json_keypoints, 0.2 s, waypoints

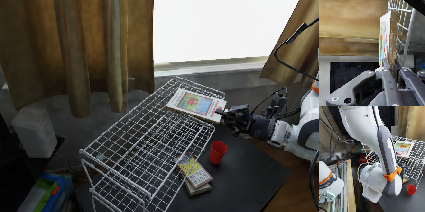R 489 24 409, 75 66 0, 1 -1 -100, 10. Camera 39 451 869, 72 -32 -61, -35 -93 7
{"arm": {"points": [399.0, -54.9, 409.3, 489.4, 24.0, 424.5, 489.6, 23.7, 394.1]}}

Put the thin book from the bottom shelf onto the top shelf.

{"arm": {"points": [401.4, -53.3, 394.1, 492.2, 25.5, 400.0, 491.6, 25.2, 380.0]}}
